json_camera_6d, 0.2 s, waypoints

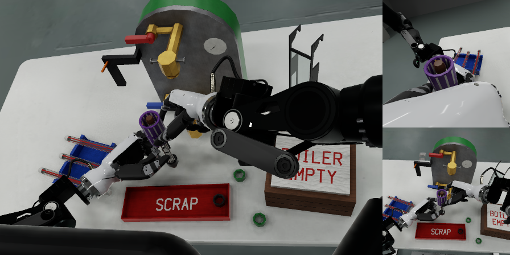R -60 10 665, -80 41 43, 3 -69 72, 37, tips -42 121 189, -44 177 205, -49 122 152, -69 128 142, -89 134 133. L -46 48 721, 90 -19 -39, 6 -83 55, 14, tips 37 103 197, 40 153 209, 44 111 154, 66 116 149, 87 119 142. Camera 714, -22 -54 -81
{"right": {"position": [-0.060, 0.010, 0.665], "rotation": [-0.593, -0.591, -0.547, 0.025, -0.693, 0.721], "gripper": 0.037, "thumb": [-0.042, 0.121, 0.189], "index": [-0.044, 0.177, 0.205], "middle": [-0.049, 0.122, 0.152], "ring": [-0.069, 0.128, 0.142], "little": [-0.089, 0.134, 0.133]}, "left": {"position": [-0.046, 0.048, 0.721], "rotation": [0.432, 0.520, 0.737, 0.064, -0.833, 0.550], "gripper": 0.014, "thumb": [0.037, 0.103, 0.197], "index": [0.040, 0.153, 0.209], "middle": [0.044, 0.111, 0.154], "ring": [0.066, 0.116, 0.149], "little": [0.087, 0.119, 0.142]}}

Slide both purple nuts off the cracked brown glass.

{"right": {"position": [-0.062, 0.000, 0.653], "rotation": [-0.594, -0.588, -0.549, 0.026, -0.696, 0.718], "gripper": 0.022, "thumb": [-0.042, 0.121, 0.189], "index": [-0.044, 0.177, 0.205], "middle": [-0.049, 0.122, 0.151], "ring": [-0.069, 0.128, 0.142], "little": [-0.089, 0.134, 0.133]}, "left": {"position": [-0.045, 0.048, 0.721], "rotation": [0.432, 0.520, 0.737, 0.065, -0.833, 0.550], "gripper": 0.000, "thumb": [0.037, 0.102, 0.197], "index": [0.040, 0.153, 0.209], "middle": [0.044, 0.111, 0.154], "ring": [0.066, 0.116, 0.149], "little": [0.087, 0.119, 0.142]}}
